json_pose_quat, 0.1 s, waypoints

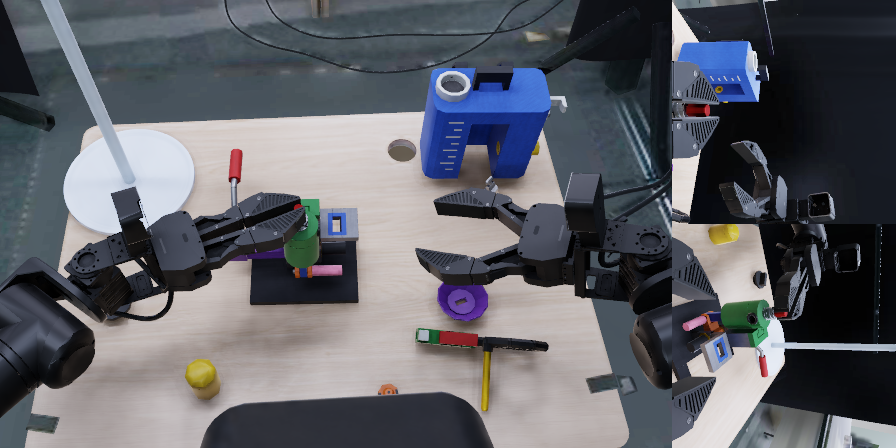R 458 -141 186, 39 85 -34, 91 -42 0, 73. L 487 29 201, 36 -93 -1, -93 -36 0, 12. Camera 19 0 906, 54 -3 -84, -5 -100 0
{"right": {"position": [0.458, -0.141, 0.186], "rotation": [0.311, -0.690, -0.441, -0.482], "gripper": 0.073}, "left": {"position": [0.487, 0.029, 0.201], "rotation": [0.399, 0.583, -0.403, 0.581], "gripper": 0.012}}

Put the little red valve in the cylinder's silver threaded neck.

{"right": {"position": [0.458, -0.142, 0.186], "rotation": [0.313, -0.690, -0.439, -0.483], "gripper": 0.074}, "left": {"position": [0.486, 0.029, 0.201], "rotation": [0.399, 0.580, -0.404, 0.584], "gripper": 0.025}}
